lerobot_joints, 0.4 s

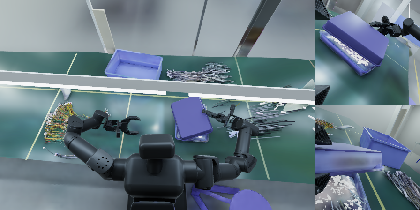R joints -16 -50 -7 -71 -70 71 46, 495 -354 181, 52 79 -33, 16 -47 -87, 52. L joints -86 58 -132 -82 -8 -56 20, 359 127 168, 12 -96 -25, -61 13 -78, 108. Camera -110 -24 1345, 49 3 -87, 5 -100 -1
{"right_j1.pos": -16.4, "right_j2.pos": -50.5, "right_j3.pos": -6.5, "right_j4.pos": -70.8, "right_j5.pos": -69.8, "right_j6.pos": 70.8, "right_j7.pos": 45.5, "right_grip.pos": 48, "left_j1.pos": -86.4, "left_j2.pos": 58.2, "left_j3.pos": -132.0, "left_j4.pos": -81.8, "left_j5.pos": -7.7, "left_j6.pos": -55.9, "left_j7.pos": 20.3, "left_grip.pos": 100}

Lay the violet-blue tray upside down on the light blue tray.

{"right_j1.pos": -7.7, "right_j2.pos": -45.8, "right_j3.pos": -13.0, "right_j4.pos": -65.2, "right_j5.pos": -75.4, "right_j6.pos": 66.2, "right_j7.pos": 43.7, "right_grip.pos": 10, "left_j1.pos": -86.4, "left_j2.pos": 58.3, "left_j3.pos": -132.1, "left_j4.pos": -81.9, "left_j5.pos": -7.6, "left_j6.pos": -55.8, "left_j7.pos": 20.2, "left_grip.pos": 100}
